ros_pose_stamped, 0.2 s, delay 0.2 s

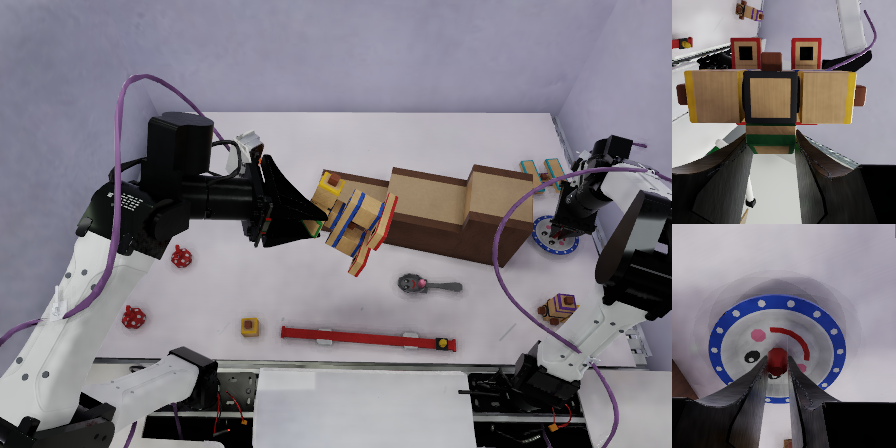R 339 -451 35, 25 -10 -96, -38 -92 0, 14. L 176 75 358, 23 -87 -43, 22 -38 90, 31. Camera -110 32 836, 51 2 -86, 1 -100 -2
right_pose: {position: {x: 0.3393, y: -0.4507, z: 0.0351}, orientation: {x: 0.972, y: -0.192, z: 0.133, w: 0.025}}
right_gripper: {position: 0.0144}
left_pose: {position: {x: 0.1762, y: 0.0753, z: 0.3580}, orientation: {x: 0.831, y: 0.157, z: 0.039, w: 0.533}}
left_gripper: {position: 0.0310}

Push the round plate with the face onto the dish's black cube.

right_pose: {position: {x: 0.3377, y: -0.4466, z: 0.1231}, orientation: {x: 0.964, y: -0.198, z: 0.176, w: 0.002}}
right_gripper: {position: 0.0000}
left_pose: {position: {x: 0.1841, y: 0.0829, z: 0.3390}, orientation: {x: 0.856, y: 0.047, z: 0.083, w: 0.509}}
left_gripper: {position: 0.0000}
